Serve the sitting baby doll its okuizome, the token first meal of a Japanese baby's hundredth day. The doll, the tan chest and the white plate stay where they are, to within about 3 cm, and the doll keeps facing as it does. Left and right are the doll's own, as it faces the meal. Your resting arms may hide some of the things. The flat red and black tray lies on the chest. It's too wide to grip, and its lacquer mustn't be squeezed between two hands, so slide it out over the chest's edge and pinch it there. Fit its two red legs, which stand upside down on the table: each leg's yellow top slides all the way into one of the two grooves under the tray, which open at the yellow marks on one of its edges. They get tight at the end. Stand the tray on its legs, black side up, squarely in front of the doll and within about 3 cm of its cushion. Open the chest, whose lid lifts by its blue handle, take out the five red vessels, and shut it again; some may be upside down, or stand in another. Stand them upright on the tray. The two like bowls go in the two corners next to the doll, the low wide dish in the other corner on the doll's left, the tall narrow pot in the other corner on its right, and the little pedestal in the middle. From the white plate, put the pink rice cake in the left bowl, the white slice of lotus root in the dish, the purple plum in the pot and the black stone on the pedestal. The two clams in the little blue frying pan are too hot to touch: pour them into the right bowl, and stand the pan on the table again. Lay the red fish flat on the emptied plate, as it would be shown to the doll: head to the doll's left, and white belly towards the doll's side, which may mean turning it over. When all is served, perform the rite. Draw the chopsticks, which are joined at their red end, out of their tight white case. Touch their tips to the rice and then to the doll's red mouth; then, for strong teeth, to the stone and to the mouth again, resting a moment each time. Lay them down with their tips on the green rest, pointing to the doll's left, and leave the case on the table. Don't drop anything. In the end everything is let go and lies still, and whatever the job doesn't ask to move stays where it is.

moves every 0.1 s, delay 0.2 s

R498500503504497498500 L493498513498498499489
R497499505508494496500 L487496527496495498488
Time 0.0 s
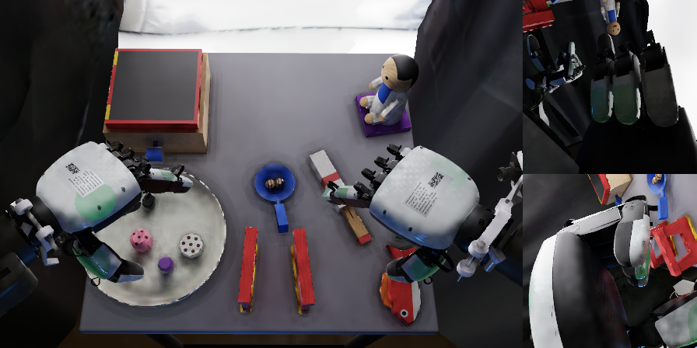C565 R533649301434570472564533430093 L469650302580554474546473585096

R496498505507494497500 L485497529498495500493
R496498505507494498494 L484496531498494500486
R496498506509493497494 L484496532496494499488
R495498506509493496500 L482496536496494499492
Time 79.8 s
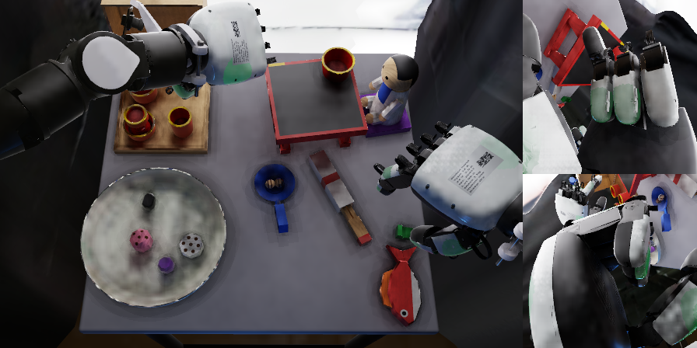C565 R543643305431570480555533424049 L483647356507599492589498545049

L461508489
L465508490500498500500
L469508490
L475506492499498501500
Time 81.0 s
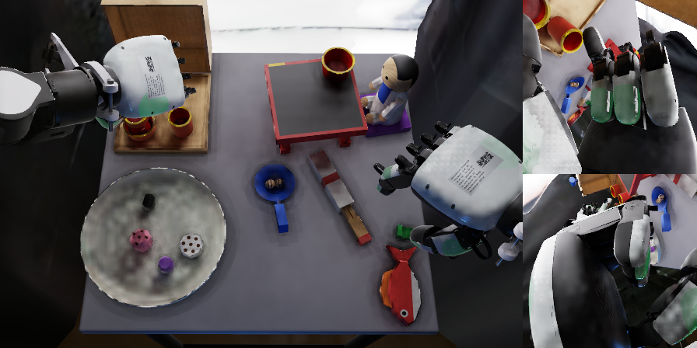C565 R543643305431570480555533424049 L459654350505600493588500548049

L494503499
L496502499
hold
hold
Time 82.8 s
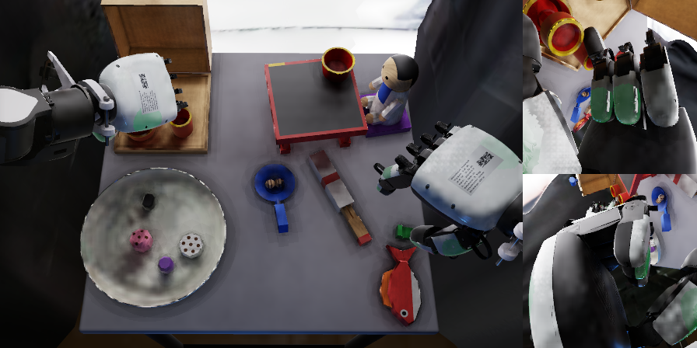C565 R543643305431570480555533424049 L455662349504600492587501550045

L501500500500500500494
L501500500500500500494
L501500500500500500494
L502488499500501500504
L503476499
L515469503502506499500
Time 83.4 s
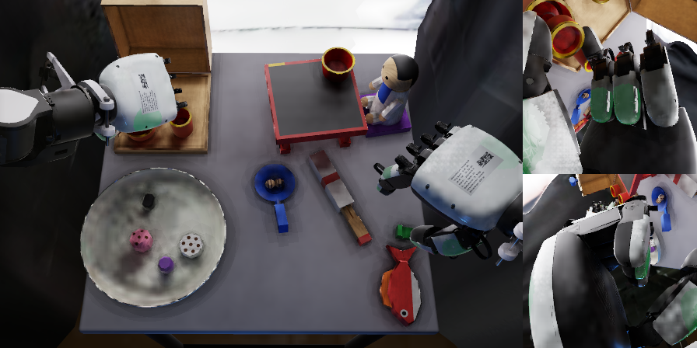C565 R543643305431570480555533424049 L455662349504600492586501550033

L523467507504509499500
L531475507503510499500
L536482506502509500500
L539487504500509500500
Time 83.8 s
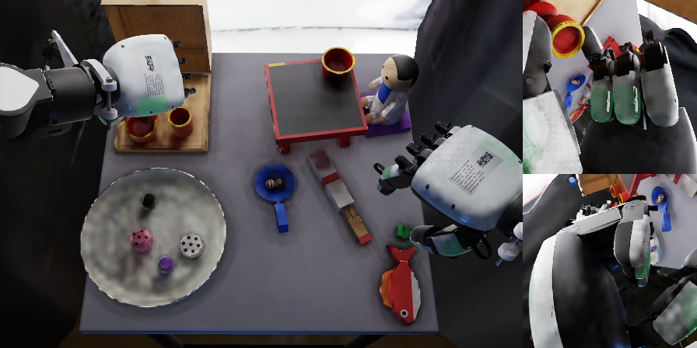C565 R543643305431570480555533424049 L461652350504600493590500544033

L540488505501509500500
L539489505501508499500
L539490505500508499500
L540491504500508500500
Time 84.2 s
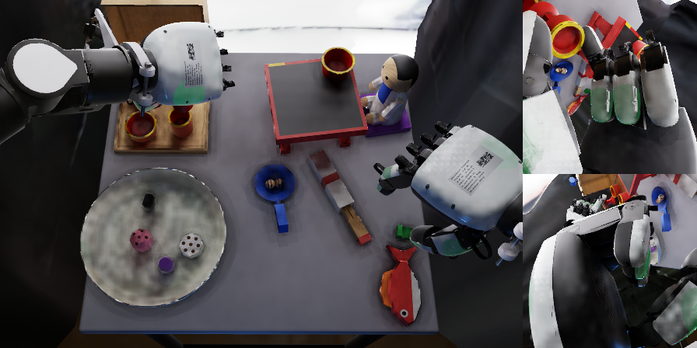C565 R543643305431570480555533424049 L475647351504600493594499534033

L541491505500508500500
L541491504500508500500
L541491504501508500500
L541492504501508500500
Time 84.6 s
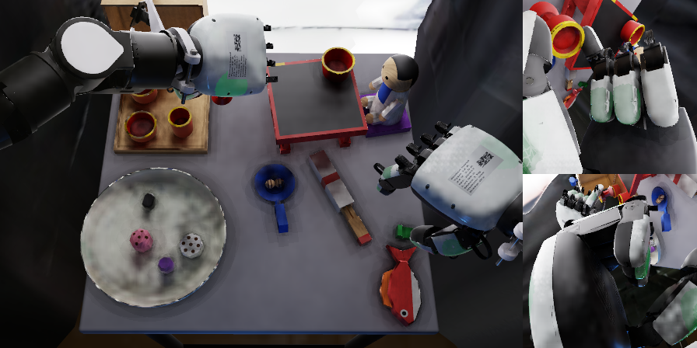C565 R543643305431570480555533424049 L489644352503600492597499524033

L541492503500508500500
L540493503500508500500
L536495502500507500500
L531497501500506500500
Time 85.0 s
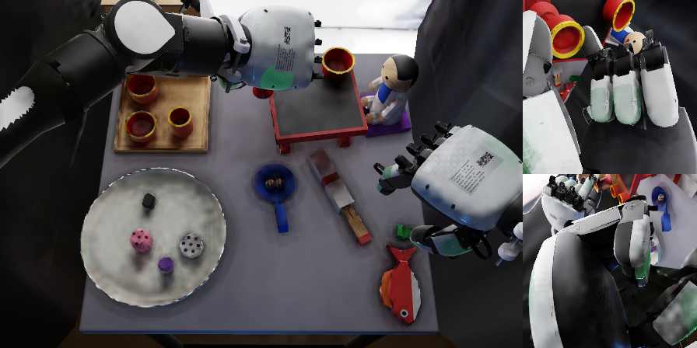C565 R543643305431570480555533424049 L503642353502600491599499515033

L525497501500505500500
L518497501500503500500
L513500501500503500500
L511503501
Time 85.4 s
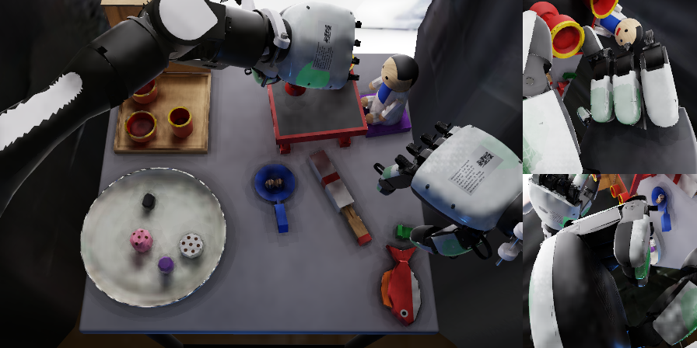C565 R543643305431570480555533424049 L514641353501600491600500507033

L508504501500502501500
L508504500
L507504500499502501500
L507504500499503500500
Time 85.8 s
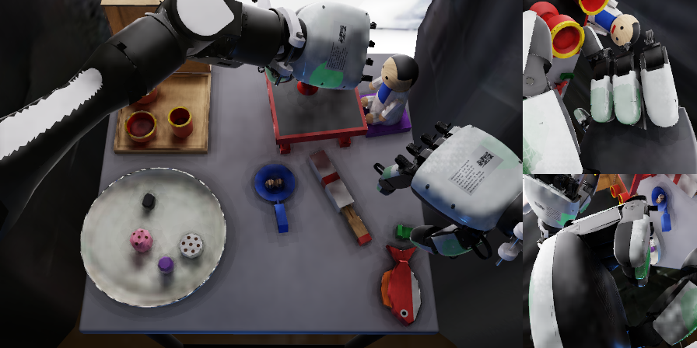C565 R543643305431570480555533424049 L518641354500600492600500504033

L507504501
L505503500
L503502500
hold
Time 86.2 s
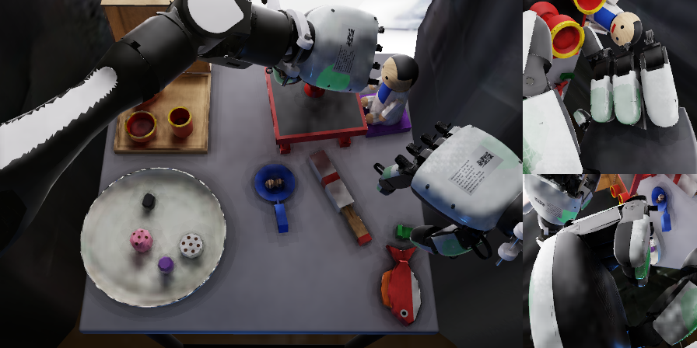C565 R543643305431570480555533424049 L520643354500600491600500501033

hold
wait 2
L499503500
L499506500
L499508500
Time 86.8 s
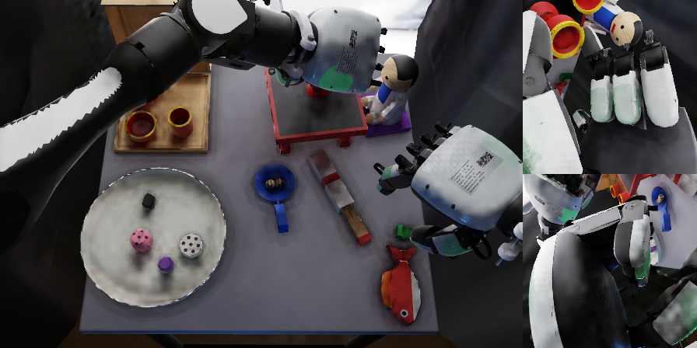C565 R543643305431570480555533424049 L521643354500600491600500501033

L499508501
L500508501
L500506501
L500503500500500501521
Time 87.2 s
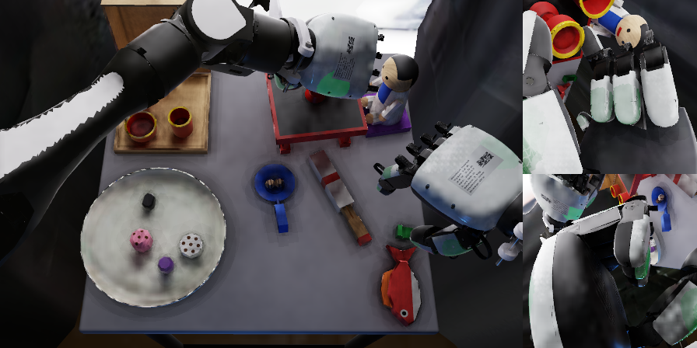C565 R543643305431570480555533424049 L520646354500600491600500500033

L500501501500500501521
L500501500500500500512
L500500500500500500509
L500500500500500500506
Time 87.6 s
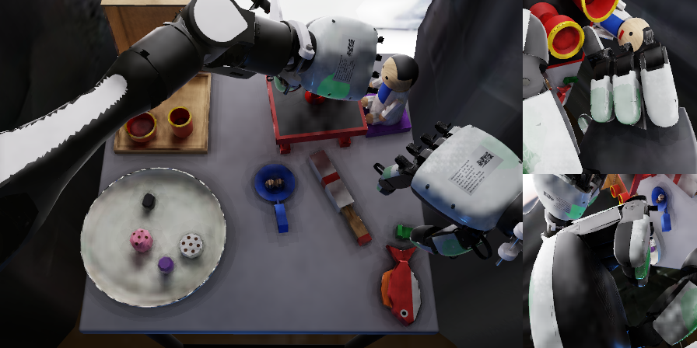C565 R543643305431570480555533424049 L521647354499600491600501501039

L500501500500500500505
L500500500500500500505
L499488500500500500505
L500476500
L492473500500497499500
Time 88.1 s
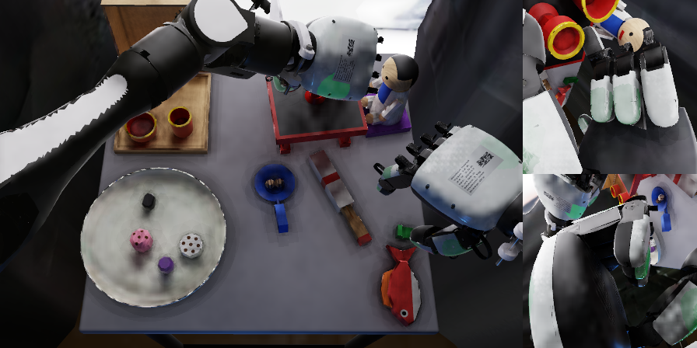C565 R543643305431570480555533424050 L520647354499600491600501501042

L483477501499493498500
L469491501498491498500
L461501501498491499500
L458505500497490499500
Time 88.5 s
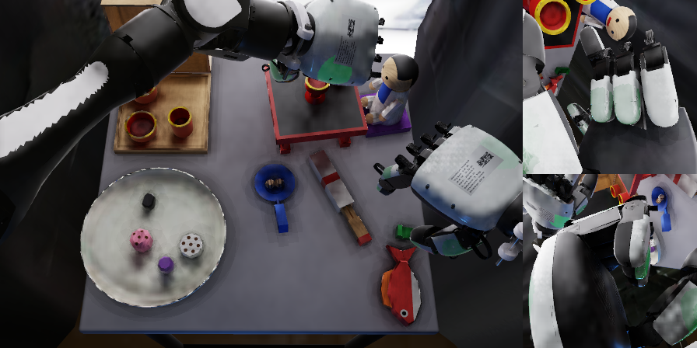C565 R543643305431570480555533424050 L518639353502599488600499506042

L458510498496490500500
L459512497496490500500
L461512497496491499500
L461513497496491499500
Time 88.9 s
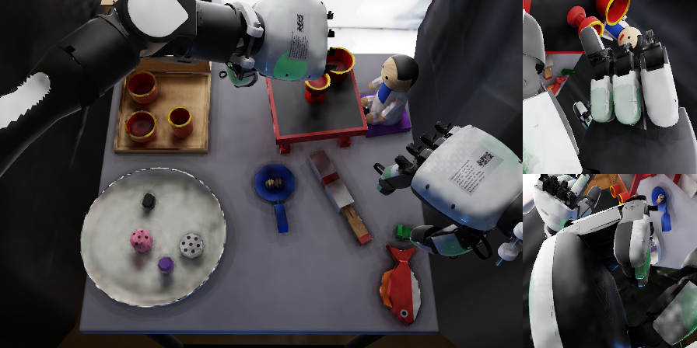C565 R543643305431570480555533424050 L504641353505598483598499519042

L461515496495490499500
L462516495495490499500
L464516495495490499500
L467516496496491499500
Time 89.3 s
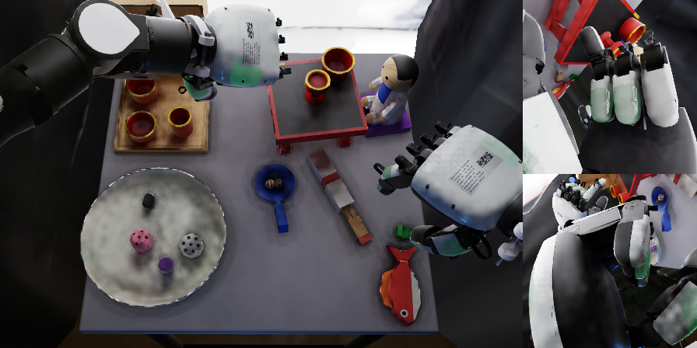C565 R543643305431570480555533424050 L490647351508597478595499530042

L472514496497492499500
L478511496497493499500
L486507498498496499500
L490507499498497499500
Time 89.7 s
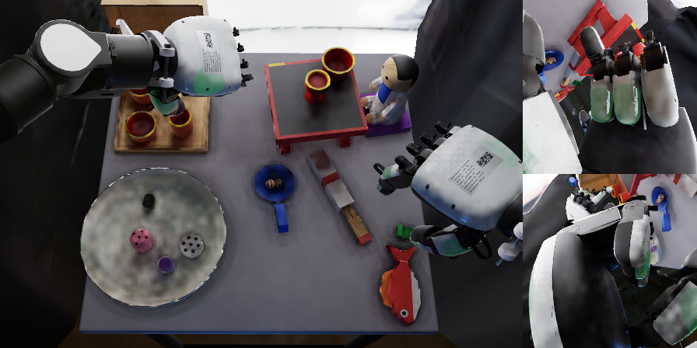C565 R543643305431570480555533424050 L478652350512596474591500541042

L492508499498496499500
L492509499498496500500
L493507500
L494506500499498499500
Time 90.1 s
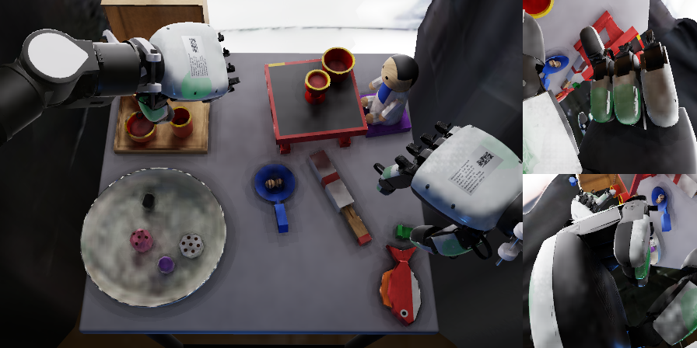C565 R543643305431570480555533424050 L475655349514595472589500545042

L494506500499497499500
L493506500499497500500
L494505500499497500500
L496503501
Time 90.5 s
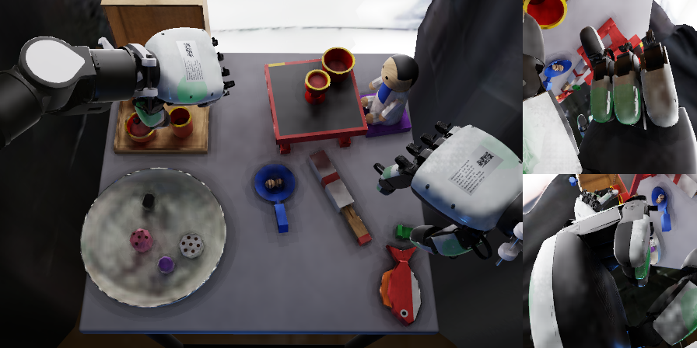C565 R543643305431570480555533424050 L473658349516594470588500548042

L498501501
hold
hold
hold
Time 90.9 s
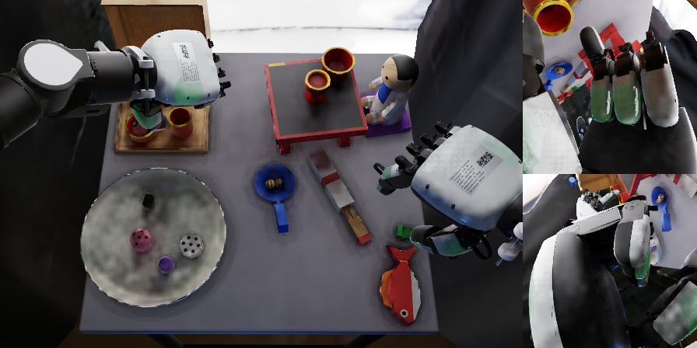C565 R543643305431570480555533424050 L472659349516594470587501549042

L500505501
L500510500
L499512500
L501508499
L502506499
L501507500
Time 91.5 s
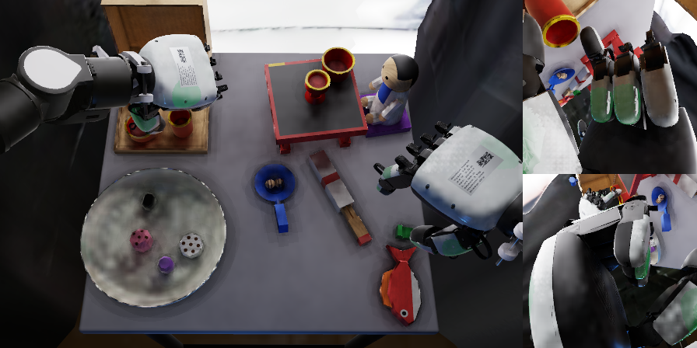C565 R543643305431570480555533424050 L471662349516594471587501550042

L500508500
L500508500
L501506500
L501504500500501500477
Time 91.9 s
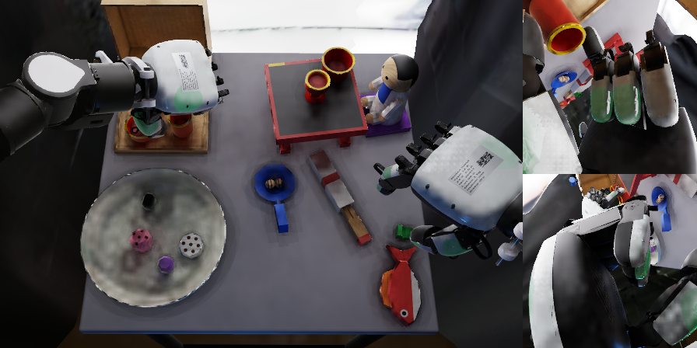C565 R543643305431570480555533424050 L471664349516594471587501550042

L501502500500501500477
L500501500500500500485
L500501500500500500494
L500501499500500500494
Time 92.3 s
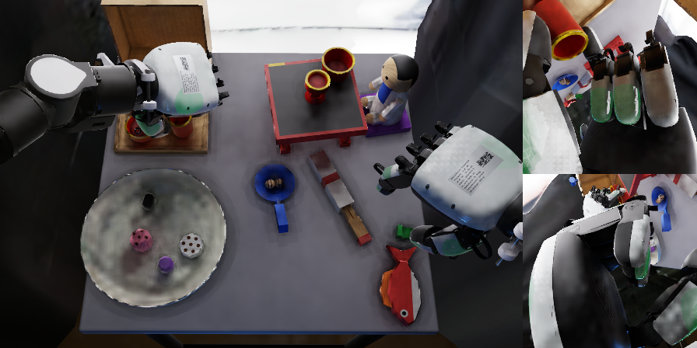C565 R543643305431570480555533424050 L471665349516594471587501550033

L501501499500500500494
L502490500500500500504
L503478501
L517470507501502499500
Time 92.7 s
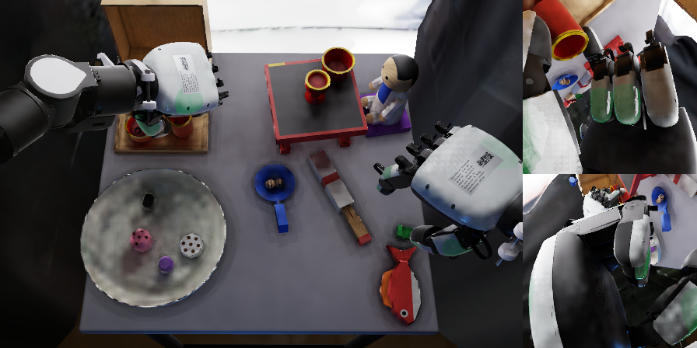C565 R543643305431570480555533424050 L471665349516594470587501550033

L528467514502502498500
L533472516502501498500
L538477514502502499500
L536482511
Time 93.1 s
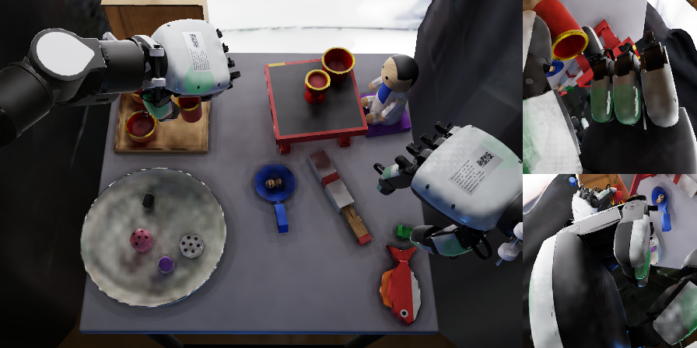C565 R543643305431570480555533424050 L477656352517594470586500550033

L535483511
L536483512
L535483512
L534485510
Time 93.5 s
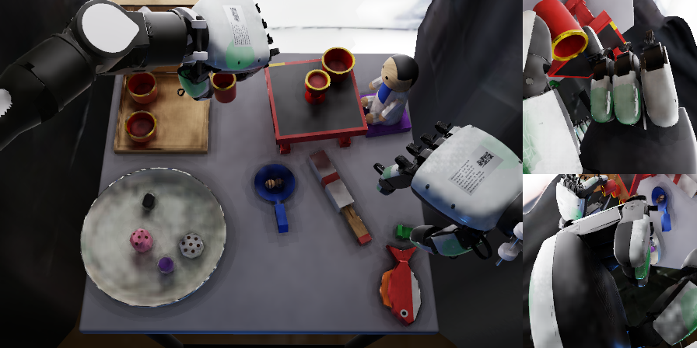C565 R543643305431570480555533424050 L490649356518594470587500549033

L530488508
L525491507
L521492506
L516493505
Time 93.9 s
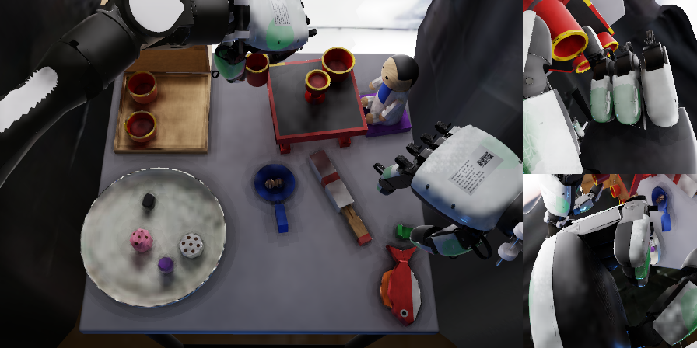C565 R543643305431570480555533424050 L501645359518594470587499549033

L513496504
L511499503501499501500
L509501503
L509501503
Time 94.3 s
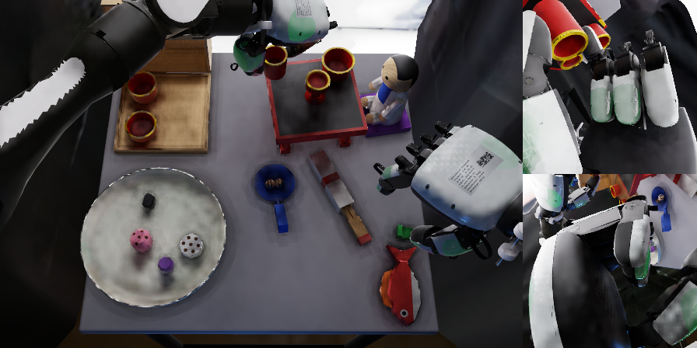C565 R543643305431570480555533424050 L506644360517594470587499549033

L509500503
L508500503500499500500
L506500502
L504500502
